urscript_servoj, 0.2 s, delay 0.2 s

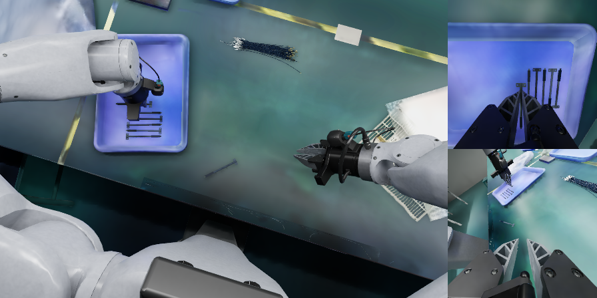R joints -146 67 82 -113 110 -30 34, 294 -124 123, 0 71 -70, 87 -35 -35, 14. L joints -12 -28 50 -105 -41 41 -33, 323 294 39, -1 -1 -100, -96 -28 1, 3. Camera 146 15 855, 15 4 -99, 29 -96 0
servoj([-2.5534, 1.1709, 1.4298, -1.9717, 1.9134, -0.5248, 0.5938]) # right
rq_move(211) # right
servoj([-0.2167, -0.4832, 0.8736, -1.8399, -0.7189, 0.7095, -0.5815]) # left
rq_move(245) # left

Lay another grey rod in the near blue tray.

servoj([-0.1398, -0.5556, 0.8185, -1.8164, -0.7975, 0.7392, -0.5082]) # left
rq_move(255) # left
